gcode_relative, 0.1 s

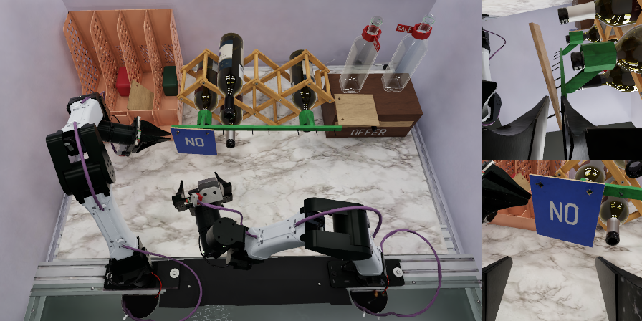R 198 143 187, 96 26 10, 26 -96 0, 85. L 347 250 157, 8 -88 -47, 99 0 17, 13. Camera -170 42 941, 49 -1 -87, -1 -100 0

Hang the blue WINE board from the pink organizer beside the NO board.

T1 G91 G1 X0.0 Y0.0 Z0.0 A0.0 B0.0 C0.0 S85.8
T2 G91 G1 X-2.4 Y6.0 Z-3.3 A3.4 B-2.7 C-0.9 S12.0
